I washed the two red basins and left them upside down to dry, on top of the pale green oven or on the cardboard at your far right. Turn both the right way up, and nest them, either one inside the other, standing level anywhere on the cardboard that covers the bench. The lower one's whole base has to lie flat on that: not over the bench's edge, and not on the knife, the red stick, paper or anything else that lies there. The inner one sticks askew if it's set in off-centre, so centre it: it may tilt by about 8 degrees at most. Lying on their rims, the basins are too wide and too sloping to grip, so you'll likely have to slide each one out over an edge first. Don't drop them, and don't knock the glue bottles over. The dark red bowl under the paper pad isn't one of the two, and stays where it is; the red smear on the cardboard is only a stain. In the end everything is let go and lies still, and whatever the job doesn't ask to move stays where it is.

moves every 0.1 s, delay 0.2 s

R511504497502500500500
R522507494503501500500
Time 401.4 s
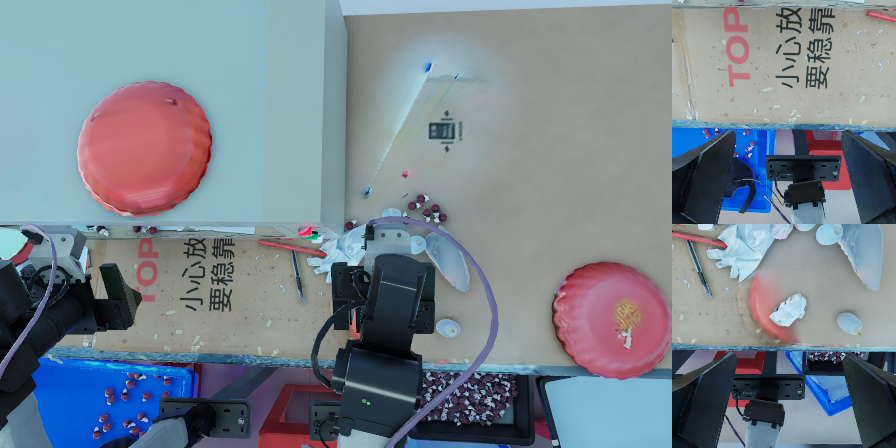C581 R504670242502590543600499499087 L394669244500588548600499501087

R542512487507501500500
R553510483512500499500
R559509482516498499500
R558508487518495498500
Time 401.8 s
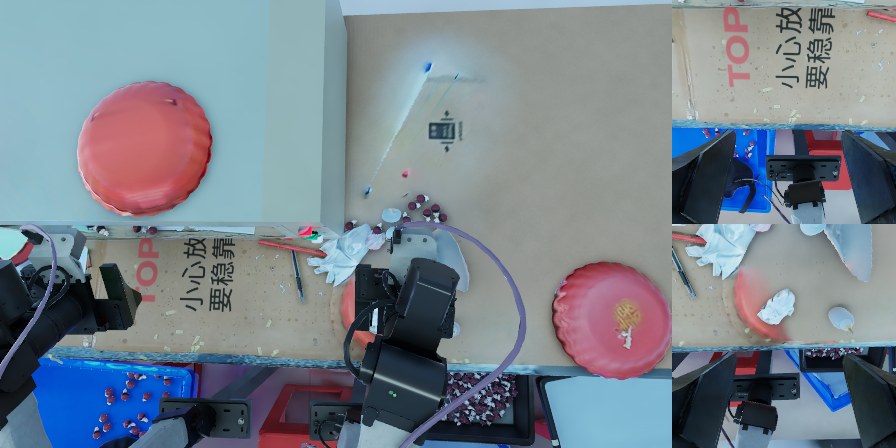C581 R517677237504591542600500491087 L394669244500588548600499501087

R558510492518492497500
R558511493518491496500
R559511494518491496500
R561513496518491497500
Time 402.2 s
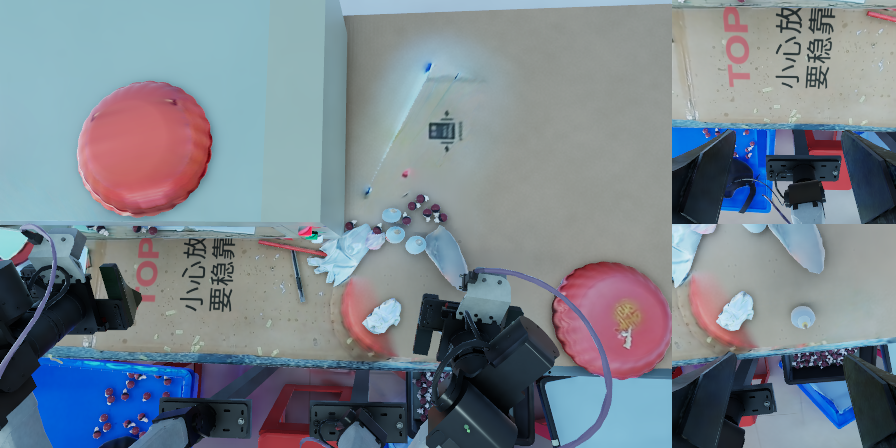C581 R539683229508585553599500485087 L394669244500588548600499501087

R562516496517492497500
R562517495517492497500
R560517495517493496500
R561516495517494496500
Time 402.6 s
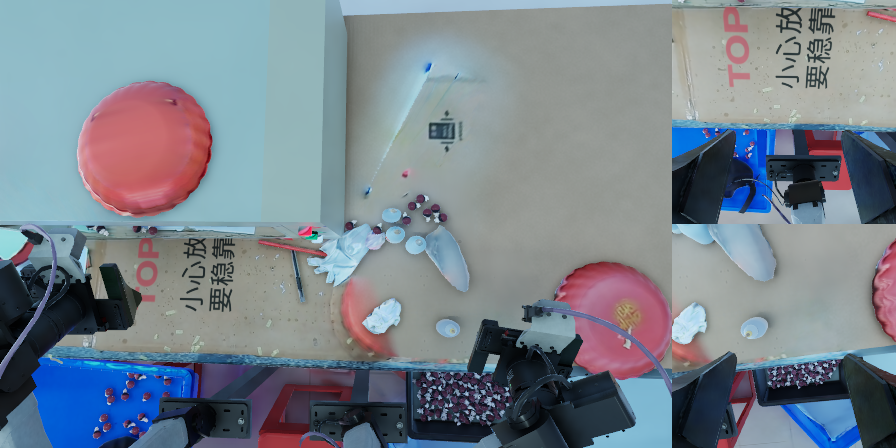C581 R561690223509578562599501484087 L394669244500588548600499501087

R563514495518495495500
R566511495518495493500
R565513495518496493500
R564515495517496493500
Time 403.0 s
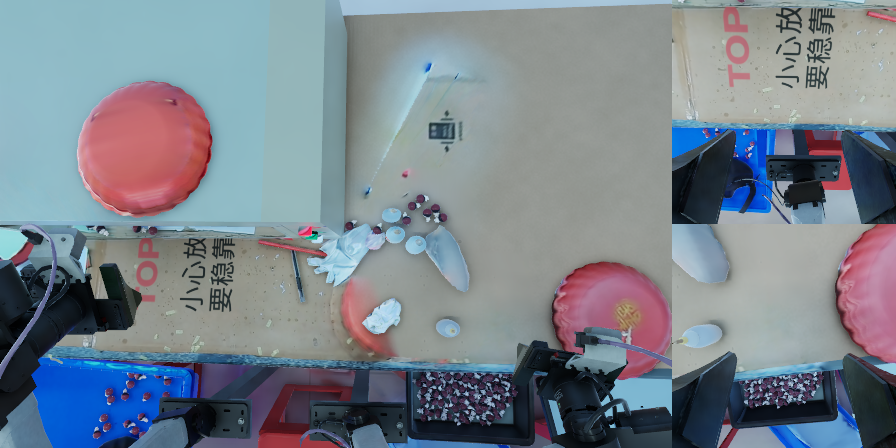C581 R581701217509570570599504484087 L394669244500588548600499501087

R562517494517497494500
R562518493517497495500
R562518492517498495500
R562519491517498496500
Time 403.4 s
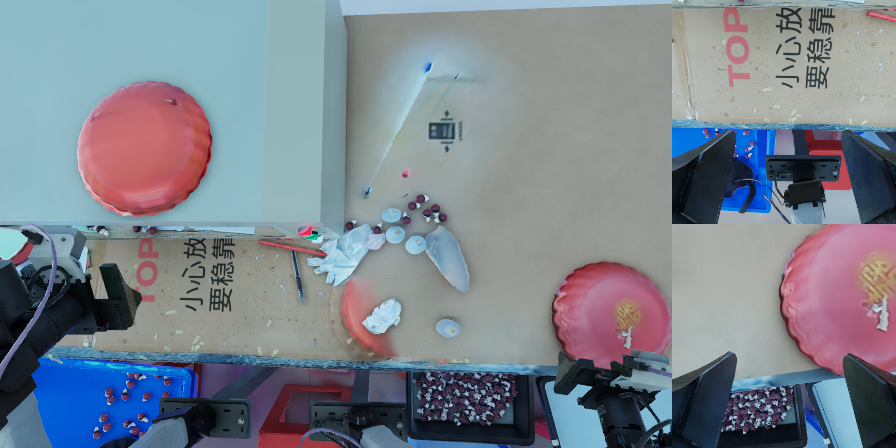C581 R603712212512562578598502483087 L394669244500588548600499501087

R549514494515498497500
R537510497514497498500
R514501502511497500500
R501495506509497502500
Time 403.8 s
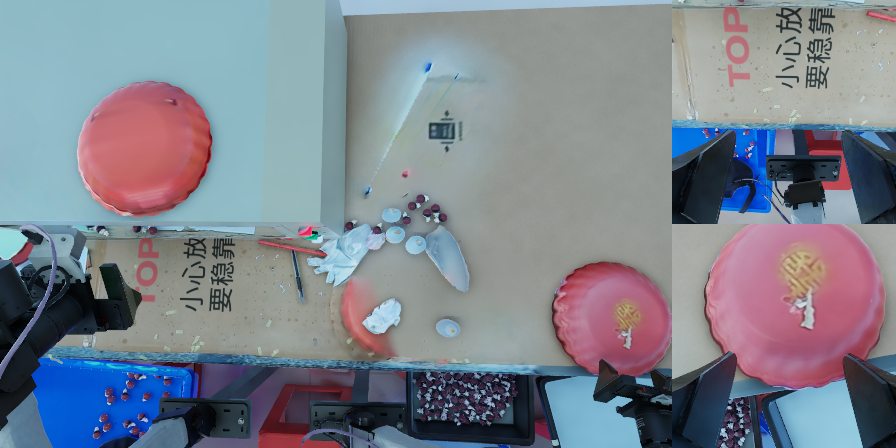C581 R623721207517553583598498481087 L394669244500588548600499501087

R493492508507497503500
R493492507506497503500
R493493507506497503500
R493493506506497503500
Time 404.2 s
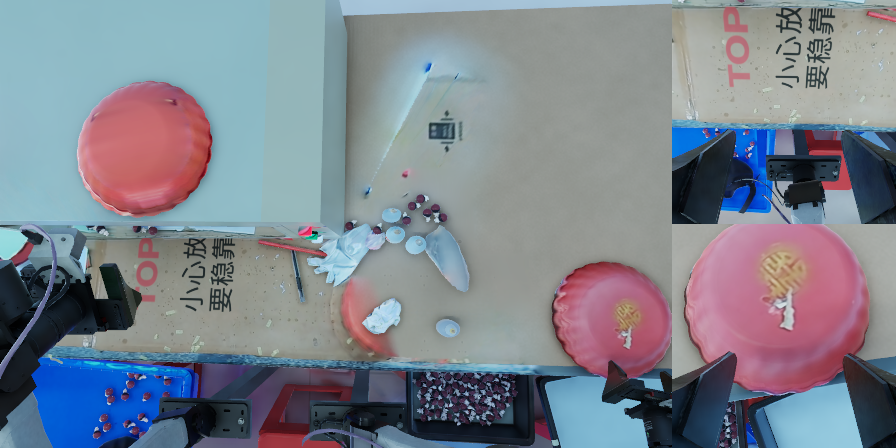C581 R625721207517550585598497482087 L394669244500588548600499501087

R494497505505498503500
R495501504503499503500
R497503502502499503500
R498503501
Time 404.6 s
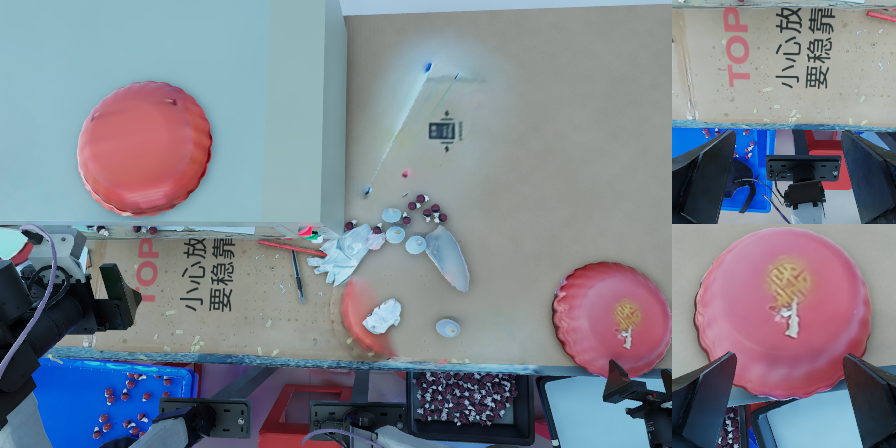C581 R624719209515547587599499484087 L394669244500588548600499501087

R500502500
hold
R501498499
R501498499
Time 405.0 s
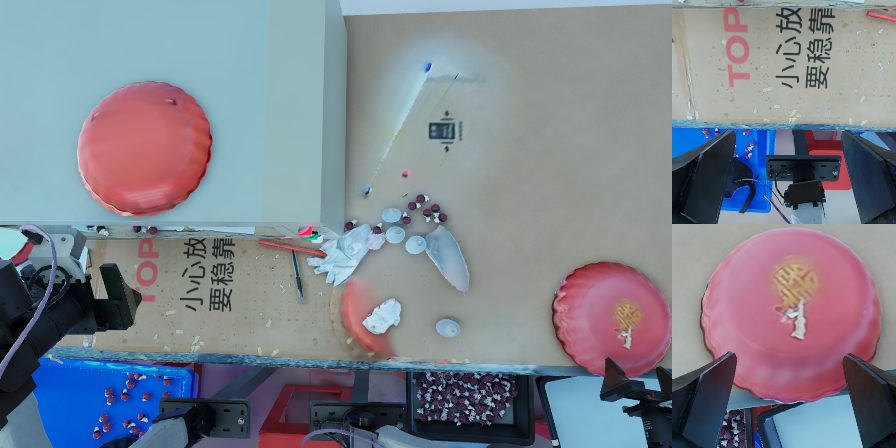C581 R623720209513546588599502485087 L394669244500588548600499501087

R501499499
R501499499
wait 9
R503500511
R506500523
R510502546501501499500
R512505565502501500500
R514507578
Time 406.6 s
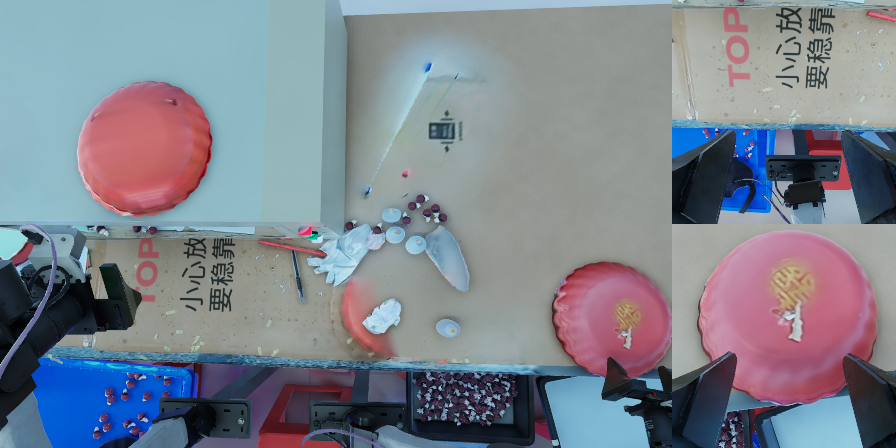C581 R625720212514545588599501484087 L394669244500588548600499501087

R517504580502502500500
R522509572502504500500
R524515564501506501500
R521525545498506502500
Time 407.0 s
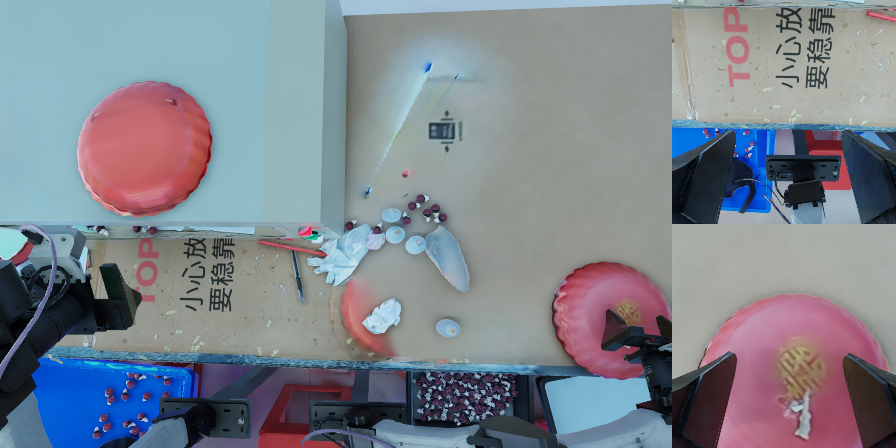C581 R626720239510542590599500489087 L394669244500588548600499501087

R516530531496506502500
R509535514494506504500
R503539504493505505500
R499536497493504506500
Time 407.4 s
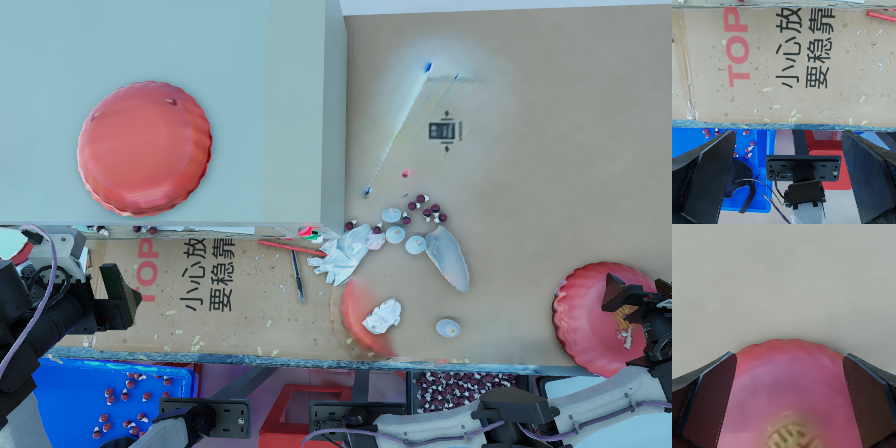C581 R630727251510544589599502487087 L394669244500588548600499501087

R495535494493503508500
R491532483491503508500
R488533472489503509500
R485531462489503509500
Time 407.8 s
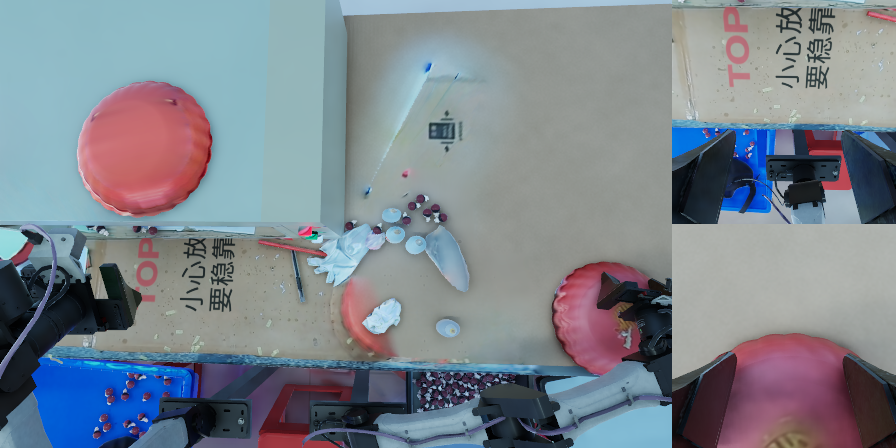C581 R630731250511546588599502487087 L394669244500588548600499501087

R482530450488504511500
R483528441488505511500
R485526439489505510500
R487523445490505508500
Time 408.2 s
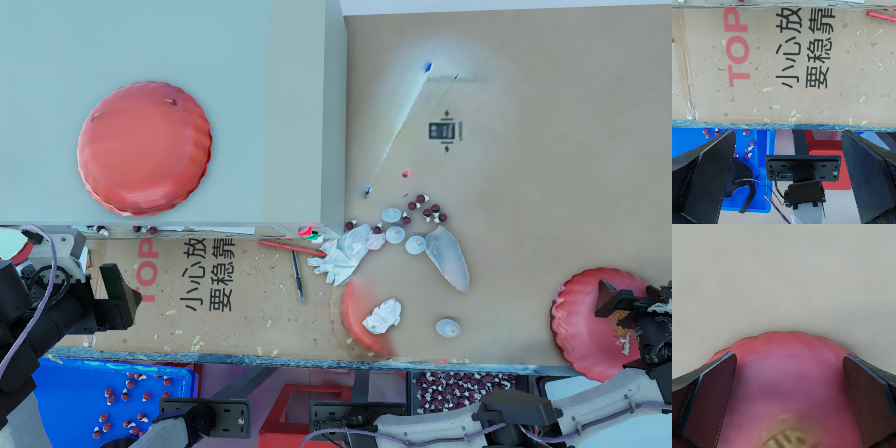C581 R628731243509547588599501489087 L394669244500588548600499501087

R489520453491504506500
R493516465491504504500
R496512474491504502500
R498503482494504500500
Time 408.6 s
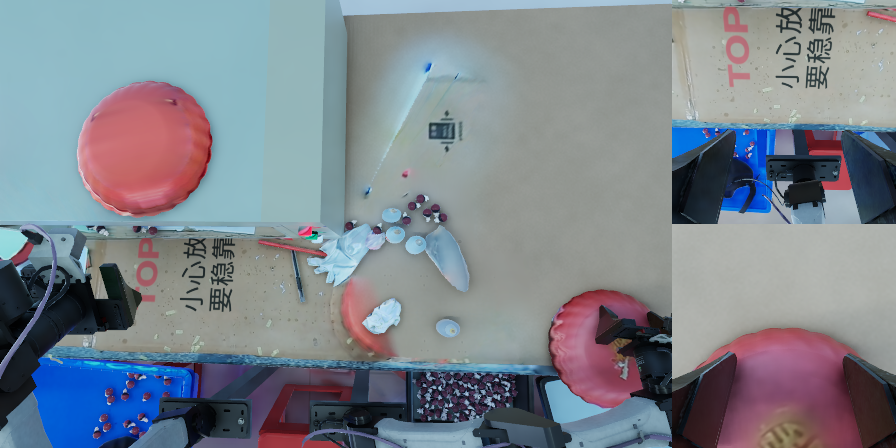C581 R628730232510547588599502488087 L394669244500588548600499501087

R499494486498504499500
R501479489504504498500
R502464493511504498500
R502456495514503497500
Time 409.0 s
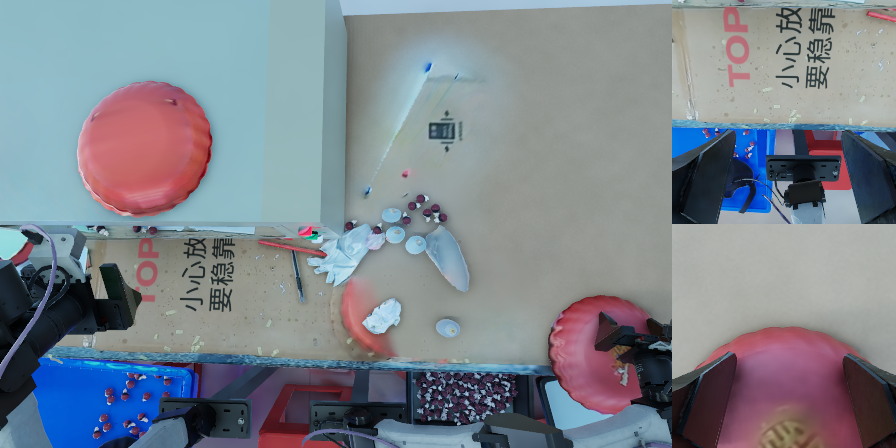C581 R627730230511547588599502487087 L394669244500588548600499501087

R503450499516502496500
R503455503512501495500
R502463506508500495500
R500472506505500496500
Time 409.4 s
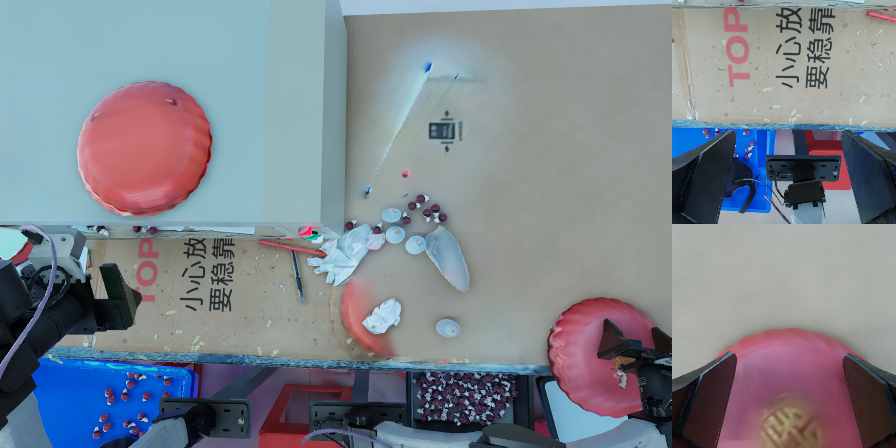C581 R628724227514537592599504484087 L394669244500588548600499501087

R499478505503500497500
R498480504503500497500
R499479504502500497500
R499480503502500497500
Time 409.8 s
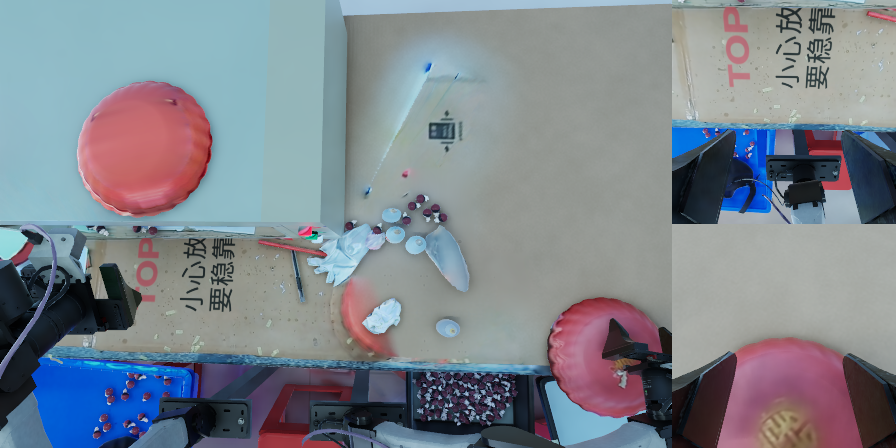C581 R628722227514534593599504483087 L394669244500588548600499501087

R501485502
R500494501
R499502500
R499506500
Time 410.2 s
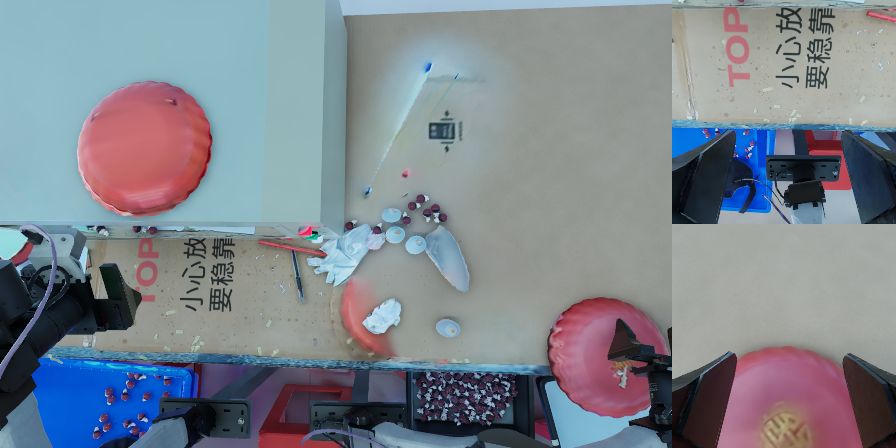C581 R628716228516531594599500483087 L394669244500588548600499501087

R499505500
R500504500
R500504500
R500504500
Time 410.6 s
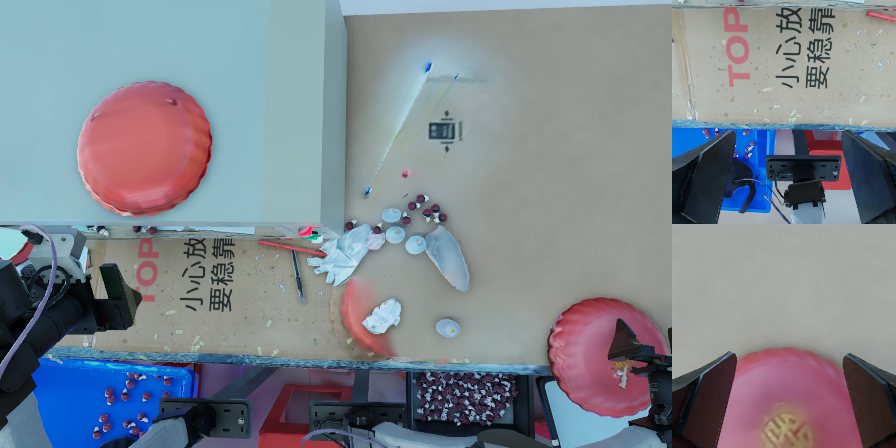C581 R628716228516531594599501483087 L394669244500588548600499501087

R500504500
R500504500
R500503500
R500503500
R500503500
R500503500
R500503500
R500503500
R500503500
R500503500
R497502491502504505500 L501490506504500500500
R493501482504508510500 L503481513508499500500
R488496466509515518500 L505464527516499500500
R488479453514521520500 L507453538522498500500
R491463445518525519500 L510454550524498500500
R493457445521525518500 L510459558525497499500
